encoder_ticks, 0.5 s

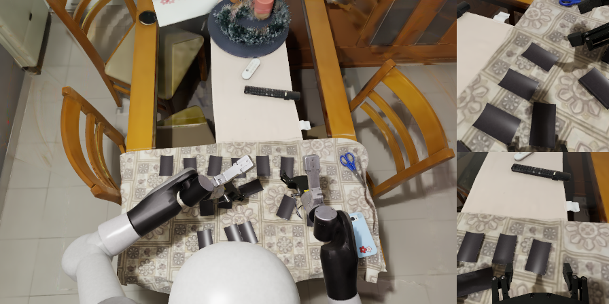R joints -6 20 0 -125 29 61 -10, 460 -222 140, 79 14 -59, 16 -99 -2, 69. L joints -48 28 66 -97 -52 59 -1, 433 -29 72, 30 -49 -82, -86 -51 -1, 64. Camera 75 1 1243, 38 0 -92, 0 -100 0
1975,2274,2049,625,2378,2747,1936,69,1504,2370,2799,947,1459,2722,2034,64

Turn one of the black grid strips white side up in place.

1975,2274,2049,625,2378,2747,1936,69,1411,2345,2905,1016,1446,2682,1965,64
